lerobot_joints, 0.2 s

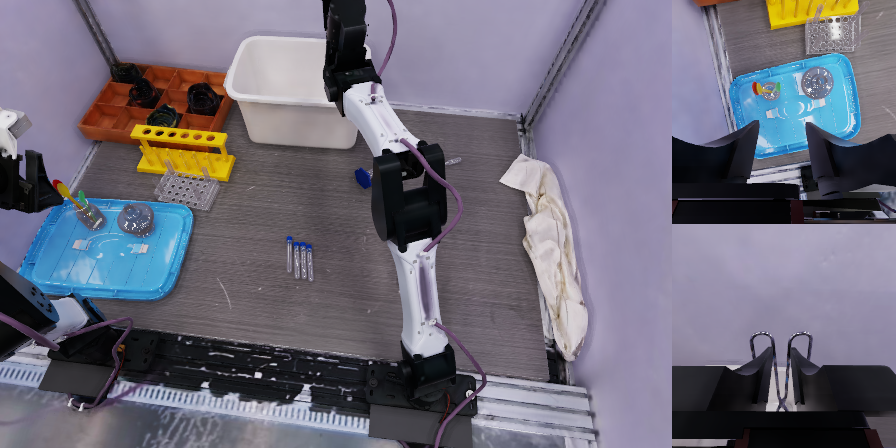R joints 24 130 121 23 19 -6, 641 -84 375, 97 7 24, 7 -100 1, 23. L joints 48 63 63 -63 37 49, 212 422 212, 69 -12 -71, -17 -99 0, 59. Camera -171 -168 828, 53 7 -85, 13 -99 0
{"right_j1.pos": 23.5, "right_j2.pos": 129.8, "right_j3.pos": 120.9, "right_j4.pos": 23.1, "right_j5.pos": 19.2, "right_j6.pos": -6.2, "right_grip.pos": 26, "left_j1.pos": 48.1, "left_j2.pos": 63.3, "left_j3.pos": 63.3, "left_j4.pos": -62.8, "left_j5.pos": 37.3, "left_j6.pos": 49.0, "left_grip.pos": 68}

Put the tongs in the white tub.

{"right_j1.pos": 24.0, "right_j2.pos": 133.4, "right_j3.pos": 121.9, "right_j4.pos": 26.9, "right_j5.pos": 21.2, "right_j6.pos": -6.3, "right_grip.pos": 0, "left_j1.pos": 48.1, "left_j2.pos": 63.3, "left_j3.pos": 63.3, "left_j4.pos": -62.8, "left_j5.pos": 37.3, "left_j6.pos": 49.0, "left_grip.pos": 69}
